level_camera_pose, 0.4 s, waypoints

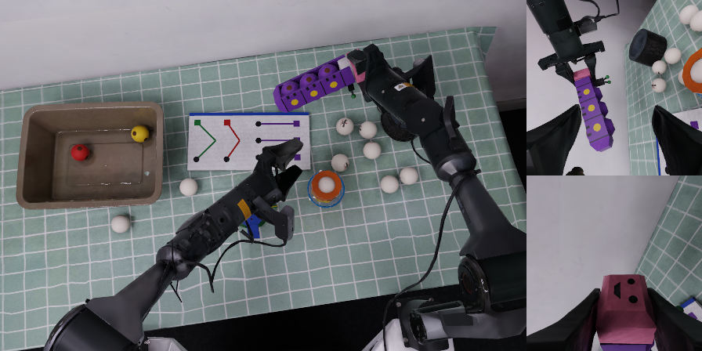R 182 787 401, -38 57 73, 36 81 -46, 39. L 57 803 216, 72 25 64, 4 92 -40, 72. Camera 1002, 0 97 23, 100 0 0
R545697350462557573536581454039 L514701304572525564504592460072

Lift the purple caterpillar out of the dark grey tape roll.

R540701347452565559514572432029 L511702310571510570494599491073
